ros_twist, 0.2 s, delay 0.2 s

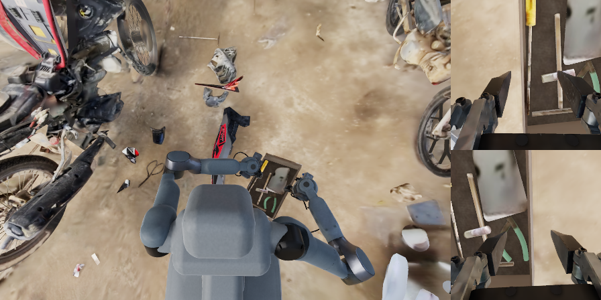R 270 -384 165, 13 3 -99, -52 -85 -9, 56. L 383 -185 166, 14 -21 -97, -50 -86 11, 55. Camera -28 -19 1522, 39 1 -92, 1 -100 -1

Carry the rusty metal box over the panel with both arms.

right_twist: {linear: {x: 0.006, y: 0.023, z: -0.111}, angular: {x: 0.02, y: 0.03, z: 0.00}}
right_gripper: {position: 0.034}
left_twist: {linear: {x: 0.006, y: 0.013, z: -0.109}, angular: {x: -0.01, y: -0.01, z: 0.04}}
left_gripper: {position: 0.034}
